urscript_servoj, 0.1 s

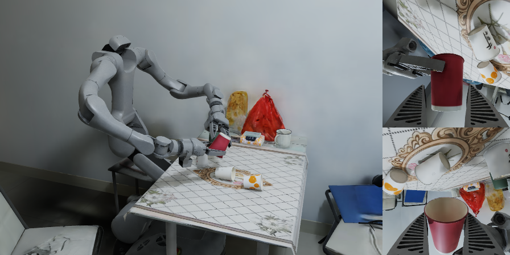R joints -42 -73 -81 -99 -110 -17 -24, 565 -89 173, 54 80 -25, -80 58 15, 89. L joints 57 35 29 -99 111 -51 14, 580 -70 207, 37 -84 -40, 66 54 -53, 97. Camera 1008 -1664 878, -33 88 -34, 94 35 0
servoj([-0.7408, -1.2678, -1.4098, -1.7323, -1.9146, -0.2924, -0.4167]) # right
rq_move(66) # right
servoj([1.0035, 0.6065, 0.5048, -1.7265, 1.9441, -0.8893, 0.2524]) # left
rq_move(50) # left

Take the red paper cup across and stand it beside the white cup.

rq_move(76) # right
servoj([1.0010, 0.5996, 0.5096, -1.7211, 1.9484, -0.8861, 0.2494]) # left
rq_move(48) # left
